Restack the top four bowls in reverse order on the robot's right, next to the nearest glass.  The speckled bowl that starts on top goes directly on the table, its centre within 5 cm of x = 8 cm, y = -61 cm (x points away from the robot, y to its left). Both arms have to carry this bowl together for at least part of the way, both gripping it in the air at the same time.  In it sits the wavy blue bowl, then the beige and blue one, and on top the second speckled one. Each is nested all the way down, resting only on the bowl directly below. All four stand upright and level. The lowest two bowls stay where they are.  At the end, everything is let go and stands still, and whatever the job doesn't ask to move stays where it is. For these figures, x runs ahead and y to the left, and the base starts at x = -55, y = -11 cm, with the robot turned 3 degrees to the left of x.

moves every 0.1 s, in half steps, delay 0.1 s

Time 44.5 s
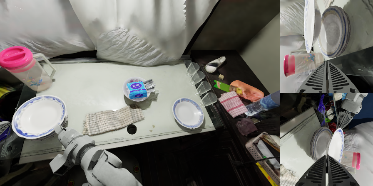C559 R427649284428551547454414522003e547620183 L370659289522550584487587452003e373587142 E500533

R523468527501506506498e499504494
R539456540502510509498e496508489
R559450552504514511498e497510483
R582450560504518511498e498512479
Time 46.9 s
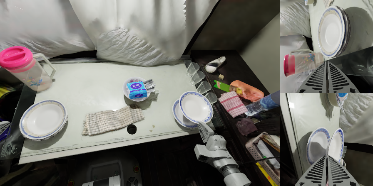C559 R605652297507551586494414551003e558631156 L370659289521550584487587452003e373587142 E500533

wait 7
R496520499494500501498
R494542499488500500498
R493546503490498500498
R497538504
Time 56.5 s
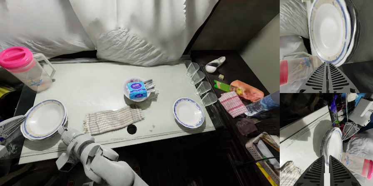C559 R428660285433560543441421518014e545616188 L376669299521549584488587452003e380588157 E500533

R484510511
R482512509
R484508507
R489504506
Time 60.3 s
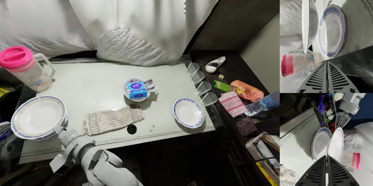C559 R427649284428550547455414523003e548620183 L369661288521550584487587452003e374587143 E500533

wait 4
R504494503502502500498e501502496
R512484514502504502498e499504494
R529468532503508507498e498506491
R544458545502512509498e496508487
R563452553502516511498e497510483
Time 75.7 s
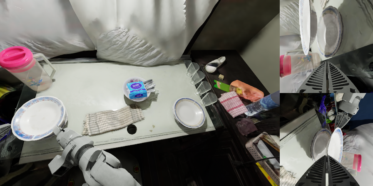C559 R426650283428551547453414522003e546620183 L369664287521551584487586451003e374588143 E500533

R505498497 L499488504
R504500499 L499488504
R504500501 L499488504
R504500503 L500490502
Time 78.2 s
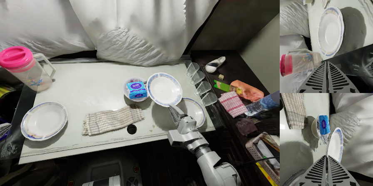C559 R567642313483542589495409542003e555629162 L369663287521550584488587452003e374588143 E500533

R672552419490526490498e516508460
R639544425491520492498e512506468
R599530441493514495498e509504475
R554520463495508495498e505502485
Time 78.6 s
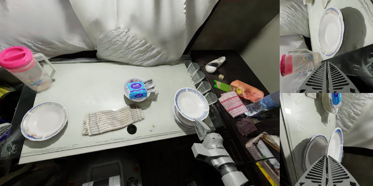C559 R601650299501548588498412548003e558631155 L369663287521550584488587452003e374588143 E500533

R517510483e501502492
R501504494
hold
hold
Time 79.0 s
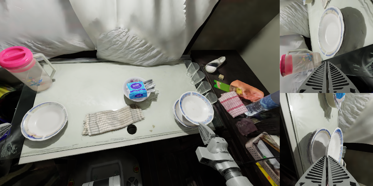C559 R606652296504549587498413549003e559631154 L369663287521550584488587452003e374588143 E500533

hold
R498516500492500500498
R496532499486500499498
R495534505490500500498
R499530504
R499522504
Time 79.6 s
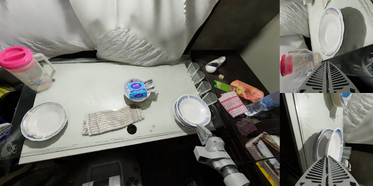C559 R605658295505555583498417555003e559631155 L369663287521550584488587452003e374588143 E500533

R497520504
R496520501
R496520499
R496518499
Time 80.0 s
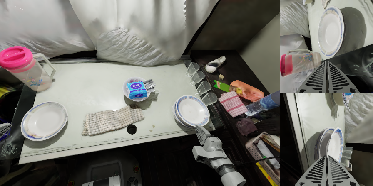C559 R606661296505555584498416555003e559631155 L369663287521550584488587452003e374588143 E500533

R494514499
R494514499
R496516499
R496516499
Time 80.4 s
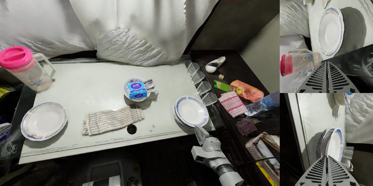C559 R606663296505555584498416555003e559631155 L369663287521550584488587452003e374588143 E500533

R494510501
R494506501
R496504501
R496504499
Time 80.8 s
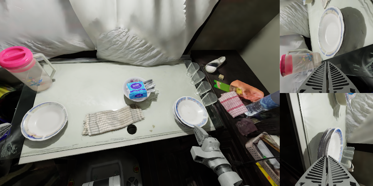C559 R606665295505555583498416555003e559631155 L369663287521550584488587452003e374588143 E500533

R496502499
R496502501
R496502501
R496502501
R496502501
R496502501
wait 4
R500500500498500500514 L498492491500500500521
R500500500498500500513 L497484483500500500521
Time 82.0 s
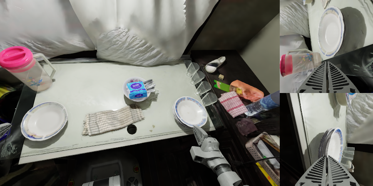C559 R605666295504555583498417555003e559631154 L369662287522549584488587452007e374587142 E500533

R501496496500500500511 L490478470498498502512
R502494490 L487480463
R501488472 L485482459
R500482457 L487484459
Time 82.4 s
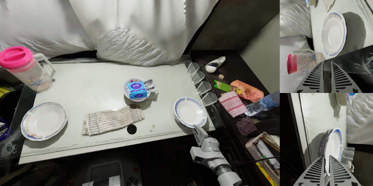C559 R605665294505555583497417555014e558631153 L369656283522548585488587453023e371586135 E500533

R499476453 L488488465
R499472453 L490494470
R500470457 L489500482
R500474465 L492506490
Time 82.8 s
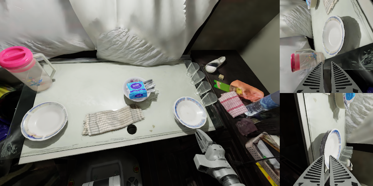C559 R605659286505555583498417555014e558632148 L368652278522549585488587453023e370583129 E500533

R501478472 L495504495
R501488482 L495504495
R501490486 L493502497
R499488485 L493502497
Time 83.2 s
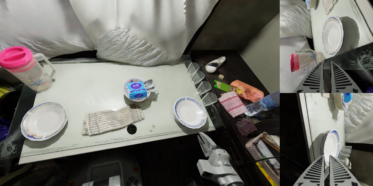C559 R605656282505555583498417555014e558633145 L368652277522549584488587452023e369583129 E500533

R501486486 L493502497
R502488488 L492502499
R502490488 L492502499
R500490488 L493502497
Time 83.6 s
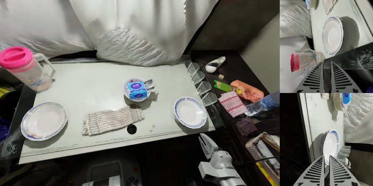C559 R605653280504555583497417555014e558633144 L368652277522549584488587452023e369583129 E500533

R502490488 L494504497
R502492490e513500484 L494504497
R503496494e513500484 L494502497
L494502497
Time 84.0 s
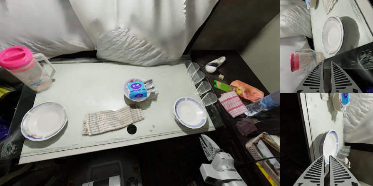C559 R605652278505555583498417556014e558633142 L368652277522549584488587452023e369583129 E500533

L494504497
L494504497
L493502497
L493502497
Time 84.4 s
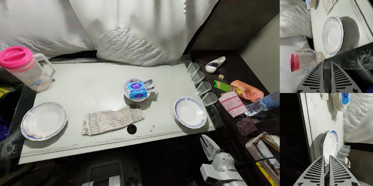C559 R605652278505555583498417556014e559633141 L368652277522549584488587452023e369583129 E500533

L494502497
L494502497
L492504499
L492504499
L494502497
L496504497
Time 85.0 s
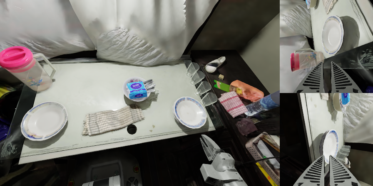C559 R605652278504555583498417555014e559633141 L367652277521549584488587452023e369583129 E500533

L496504497
L494504497
L494504497
L494504497
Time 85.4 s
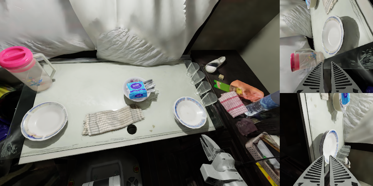C559 R605652278504555583498417555014e559633141 L368652277521549584488587452023e369583129 E500533

L494504497
L496504497
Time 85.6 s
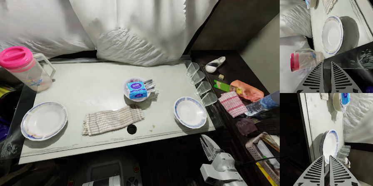C559 R605652278504555583498417555014e559633141 L367652277521549584488587452023e369583129 E500533

done
